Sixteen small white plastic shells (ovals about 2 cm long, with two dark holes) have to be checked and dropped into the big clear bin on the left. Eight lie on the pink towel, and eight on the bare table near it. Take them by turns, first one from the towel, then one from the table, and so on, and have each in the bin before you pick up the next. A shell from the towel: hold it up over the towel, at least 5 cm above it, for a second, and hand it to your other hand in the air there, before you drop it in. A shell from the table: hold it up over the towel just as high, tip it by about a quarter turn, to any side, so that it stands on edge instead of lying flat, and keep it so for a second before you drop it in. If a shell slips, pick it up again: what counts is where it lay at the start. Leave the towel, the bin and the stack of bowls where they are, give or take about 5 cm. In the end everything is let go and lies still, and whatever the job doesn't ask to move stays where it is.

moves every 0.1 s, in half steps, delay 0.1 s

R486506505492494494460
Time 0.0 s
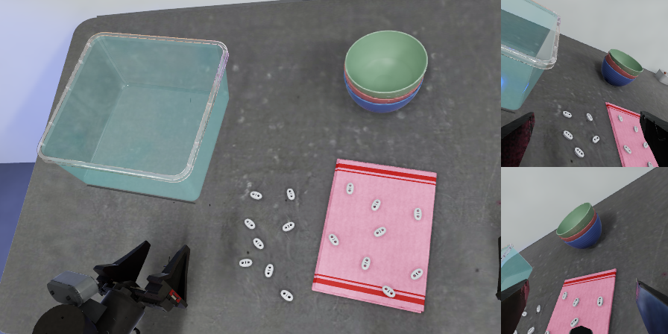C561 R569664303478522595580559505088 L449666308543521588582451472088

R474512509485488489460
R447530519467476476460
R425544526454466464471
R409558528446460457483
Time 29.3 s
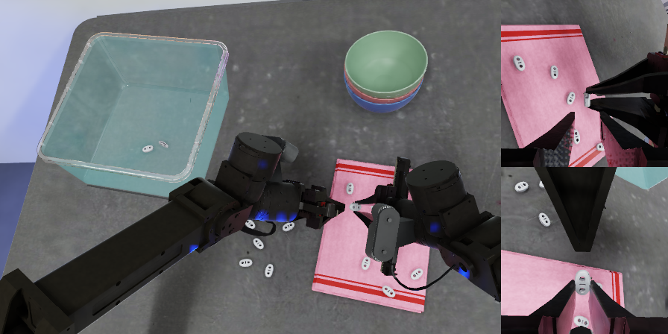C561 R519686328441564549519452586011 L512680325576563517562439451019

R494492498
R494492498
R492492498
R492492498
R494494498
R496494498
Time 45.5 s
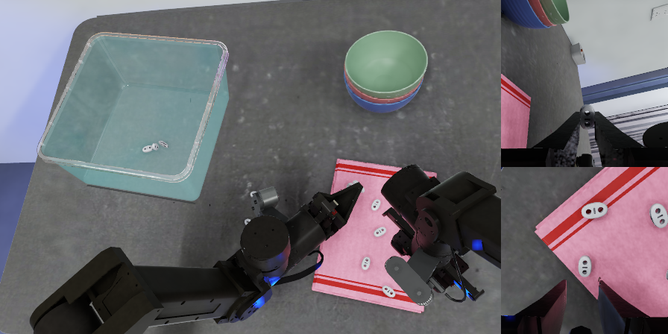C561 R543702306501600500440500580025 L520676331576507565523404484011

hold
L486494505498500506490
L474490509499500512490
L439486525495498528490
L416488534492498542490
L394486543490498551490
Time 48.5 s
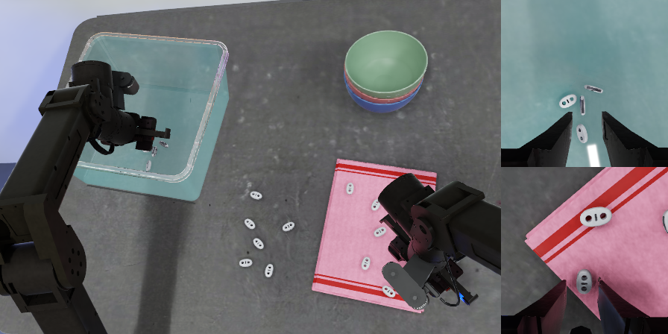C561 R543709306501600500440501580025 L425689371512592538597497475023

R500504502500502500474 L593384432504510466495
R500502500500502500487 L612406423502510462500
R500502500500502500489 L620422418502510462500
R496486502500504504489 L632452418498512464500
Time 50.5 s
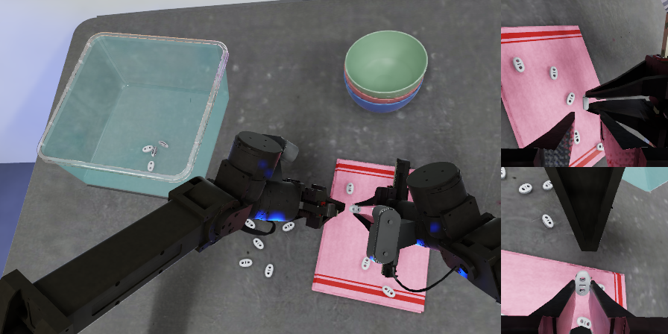C561 R519686327440564548519452586011 L512680326576563517562439450019

R496492504
R496492504
R496492504
R496492504
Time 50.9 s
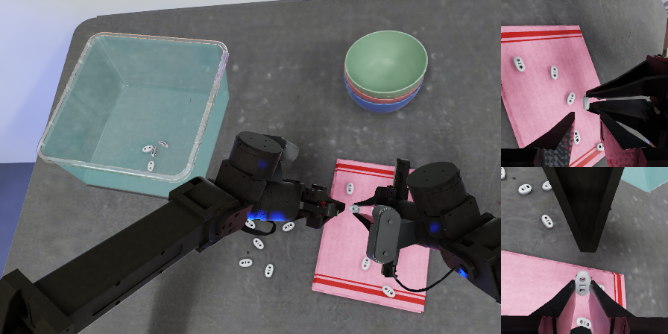C561 R519686327440563548519452586011 L513680326576563517562439451019

R496492504
R496492504
R496492504
R496494504
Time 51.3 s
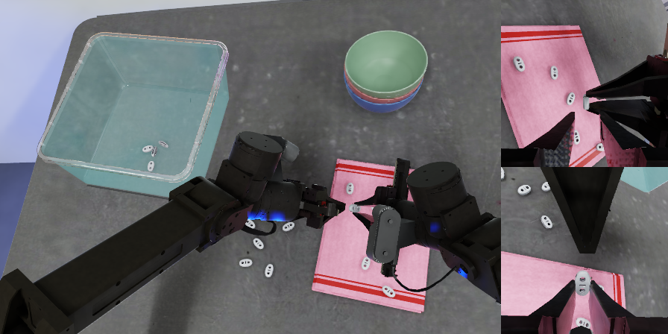C561 R518686327439563549519452586011 L513680326576563517562439451019

R498496502
hold
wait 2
L506508502
L512514503
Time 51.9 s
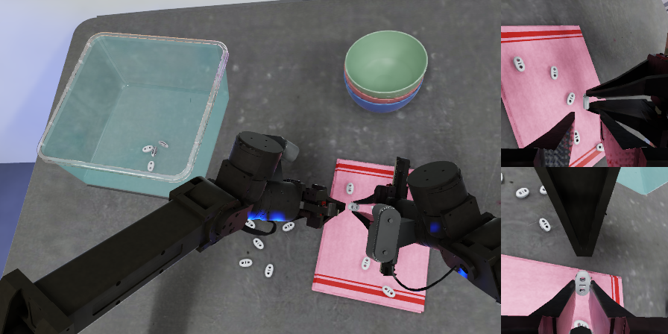C561 R518685328439562549520452585011 L513681326576563517562439451019

L518518503
L520518503
L516512503
L510508504
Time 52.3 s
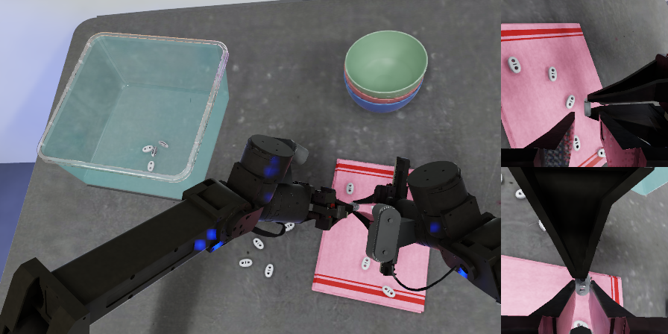C561 R518685328439562549520452585011 L516684326575563517562439451019

L504502504502500500481
L502502502502500500481
L500500502500500500493
L500500502500500500495
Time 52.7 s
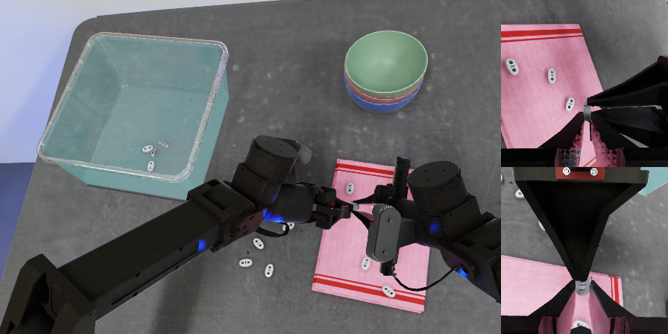C561 R518685328439562549520452585011 L517684326576563517562439451005

L500500502500500500495
L498500500500500500495
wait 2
R498500500500500498515
R498500500500500498515
R500500500500500498513
hold
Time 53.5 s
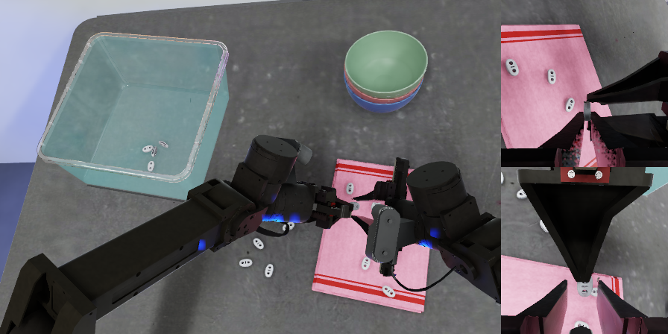C561 R518685327439562549519452586025 L517684326576563517562439451005

hold
hold
hold
L484488501
L466478502502498502495
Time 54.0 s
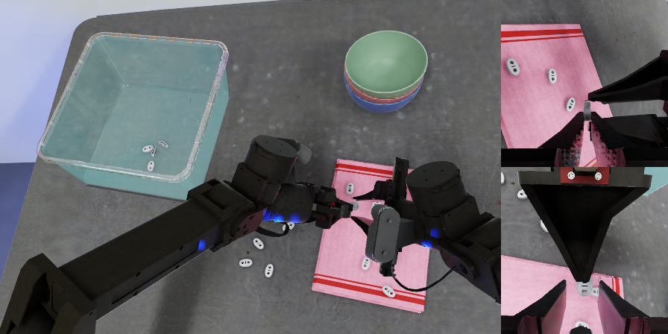C561 R518685327439562549519452586025 L516684326575563517562439451005

R512494491496502498500 L423462520504492510495
R521488481492506496500 L392456535505490516495
R530504459469522487500 L366454552507486522495
R533526442449536478500 L364458552507486526495
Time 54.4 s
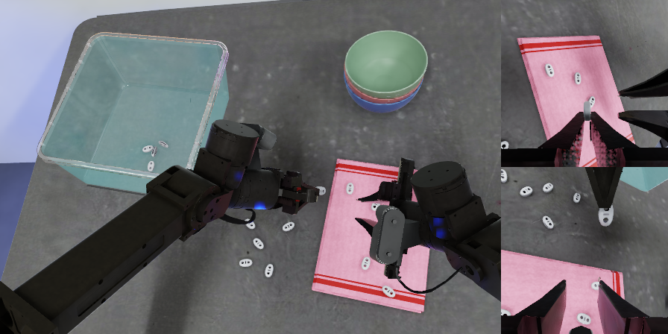C561 R521684323446570546524460588025 L494674335567569527572447455005

R542550424433550473500 L364460554507484528495
R550562416425558472500 L363458557509482528495
R546560412424562466500 L361464559509482530495
R536554412426560461500 L359472561507484530495
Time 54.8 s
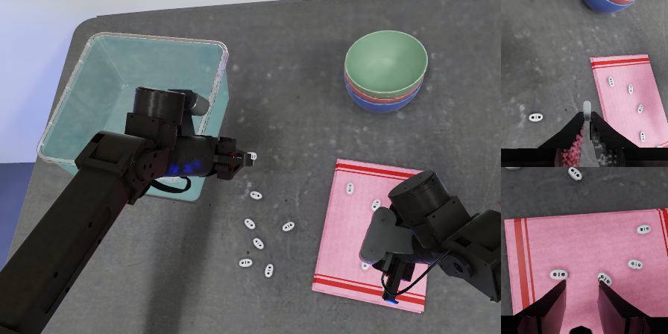C561 R528694309474594523549493587025 L468665348551576540585464462005

R524544425442550459500 L359498565502486532495
R521540437454540456500 L361520563498486532495
R516534459475526469500 L371552562492488534495
R513530475487514481500 L377572564490490535495
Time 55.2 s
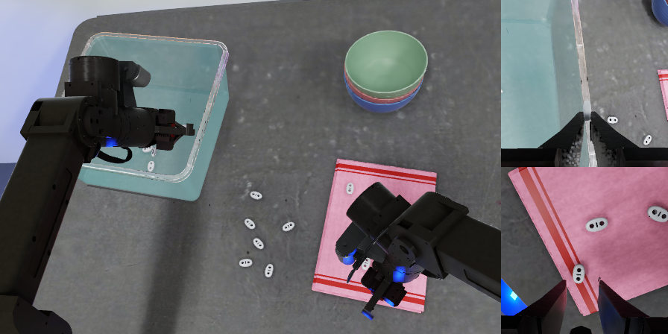C561 R530700300497600502565501576025 L445668360533583544593479470005

R510516492496506492500 L391600559488492533495
R508510494498502494500 L400612555485492531495
R506504496 L426616552489494525495
R506504496 L446616549491496520495
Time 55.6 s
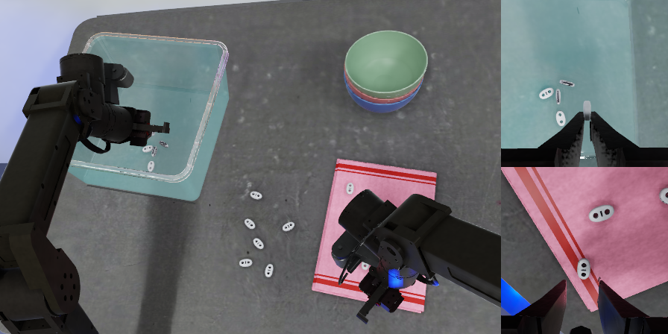C561 R530702299500600500567500574025 L425691372512592537597496477005

R506504496 L474588535497498512495
R506504496 L489562525498498506495
R506504496 L499526514500500502517
R506504496 L500514508500500500517
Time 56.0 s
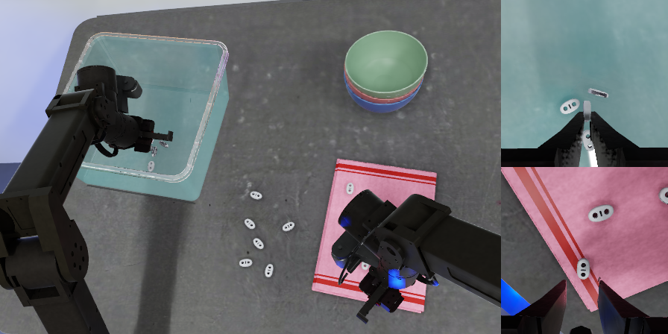C561 R531702299500600500567500574025 L422701375508593536597500477014

R504502496 L504488496500500500517
R504502496 L503470488500500500506
R502500498 L521428469500508502500
L536398456500516504500
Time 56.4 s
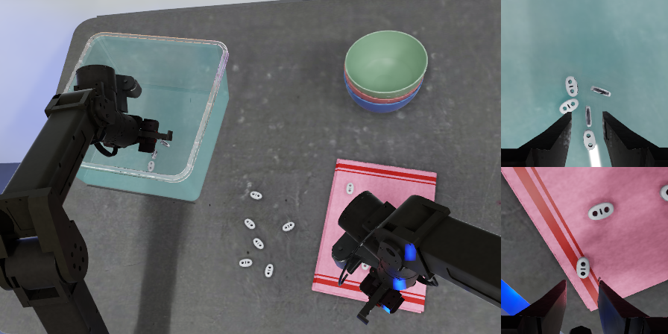C561 R531702299501600500567499574025 L423696373508593536597501476025

L565386443500526508500
L579394436500530508500
L595408429498534508500
L599416427498536508500
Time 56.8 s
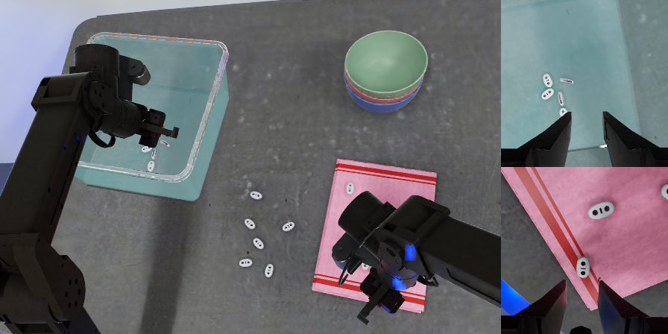C561 R531702299501600500567499574025 L437674363511592538591506458025

L608450423492540510500
L614478419489542513500
L612530423479540515500
L605564427475538517500
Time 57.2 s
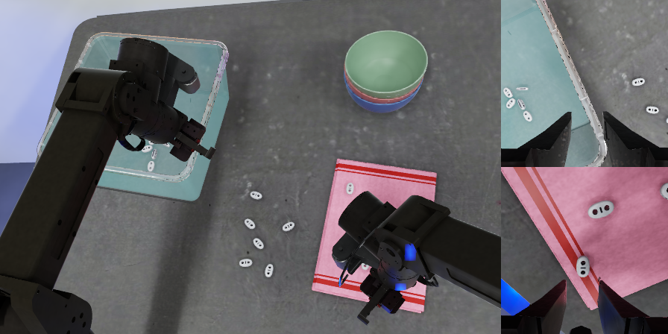C561 R531702299501600500567499574025 L460668350514594530575509435025

L595592433471536519500
L591602438471534521500
L589604442475532521500
L587604444477532519500
